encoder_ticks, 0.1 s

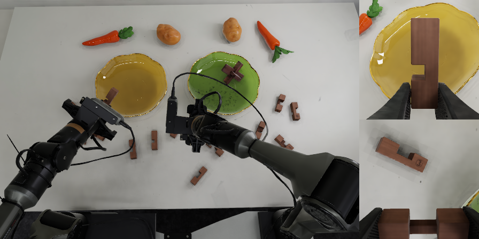R joints 49 96 -59 -21 36 -23, 279 -41 102, 40 14 -91, 92 -7 39, 61. L joints -16 61 -32 -14 13 38, 300 200 192, 76 -25 -61, -52 -80 -32, 18. Camera 0 0 850, 37 -1 -93, -2 -100 0
2606,3140,1381,1807,2460,1786,61,1862,2741,1682,1887,2201,2478,18

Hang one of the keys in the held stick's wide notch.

2573,3038,1441,1618,2332,1753,50,1753,2796,1699,1928,2000,2578,2
